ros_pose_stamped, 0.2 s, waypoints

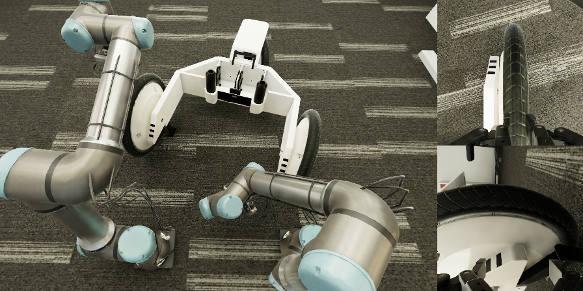R 247 -195 184, 44 -88 -20, -9 18 -98, 80. L 571 370 440, -1 -2 -100, 29 96 -2, 23. Camera -104 37 1076, 50 -1 -86, -1 -100 1
right_pose: {position: {x: 0.2468, y: -0.1950, z: 0.1839}, orientation: {x: -0.177, y: 0.754, z: -0.615, w: 0.146}}
right_gripper: {position: 0.0803}
left_pose: {position: {x: 0.5715, y: 0.3698, z: 0.4404}, orientation: {x: -0.148, y: -0.989, z: 0.010, w: 0.002}}
left_gripper: {position: 0.0231}

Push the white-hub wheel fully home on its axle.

right_pose: {position: {x: 0.2466, y: -0.1951, z: 0.1838}, orientation: {x: -0.177, y: 0.754, z: -0.616, w: 0.146}}
right_gripper: {position: 0.0796}
left_pose: {position: {x: 0.5702, y: 0.3695, z: 0.4281}, orientation: {x: -0.148, y: -0.989, z: 0.011, w: 0.002}}
left_gripper: {position: 0.0643}
